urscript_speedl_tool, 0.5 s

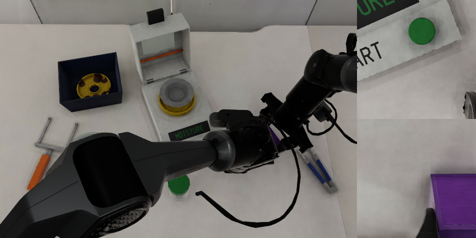R 201 673 319, -30 94 -16, 46 -1 -89, 52. L 111 684 270, -3 97 24, 100 3 -2, 0. Camera 713, 0 87 49, 100 0 0

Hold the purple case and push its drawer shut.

speedl(in_tool([0.000, 0.000, 0.000, 0.00, 0.00, 0.00]), a=5) # right
rq_move(138) # right
speedl(in_tool([0.002, -0.002, 0.000, 0.00, 0.01, 0.01]), a=5) # left
rq_move(255) # left
